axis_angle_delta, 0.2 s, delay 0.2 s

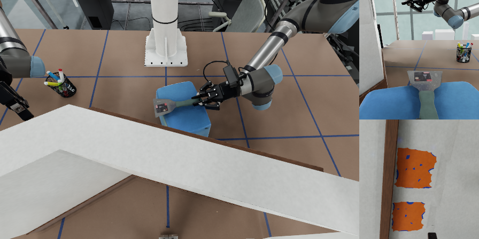R 618 -345 351, 70 66 -27, -13 -24 -96, 0. L 477 121 167, 12 -92 -37, -99 -12 -3, 26. Camera 803 9 703, -41 7 -91, 6 100 5

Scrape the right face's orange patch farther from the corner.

right position: 0.0 0.0 0.0; gripper: 0.0
left position: 0.9 -3.0 2.8; rotation: 0.42 -0.85 0.31 9.4; gripper: 0.0
